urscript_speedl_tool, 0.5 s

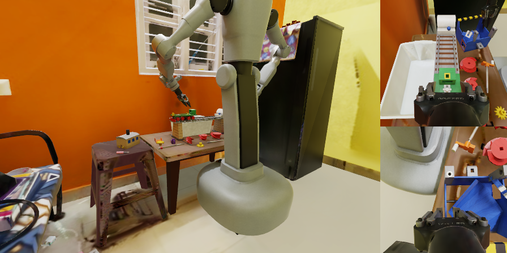R 491 353 1434, -16 97 -17, -74 0 67, 23. L -13 190 1426, 54 78 31, 52 -1 -86, 59. Camera 450, 0 25 97, 100 -1 0

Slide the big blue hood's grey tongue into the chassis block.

speedl(in_tool([0.000, 0.000, 0.032, 0.00, 0.00, 0.00]), a=5) # right
rq_move(200) # right
speedl(in_tool([0.000, 0.000, 0.000, 0.00, 0.00, 0.00]), a=5) # left
rq_move(105) # left
